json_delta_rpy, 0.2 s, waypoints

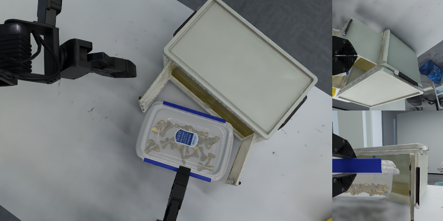R 254 -58 143, 91 40 -12, -12 -4 -99, 28. L 347 174 209, 51 -53 -67, 47 -48 74, 0. Camera 225 -33 954, 14 12 -98, 65 -76 0

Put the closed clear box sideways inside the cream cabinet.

{"right": {"position": {"x": 10.5, "y": 5.2, "z": 1.8}, "rotation": {"roll": -0.7, "pitch": 0.0, "yaw": -2.7}, "grip": 0.00}, "left": {"position": {"x": 0.0, "y": 0.2, "z": 0.0}}}
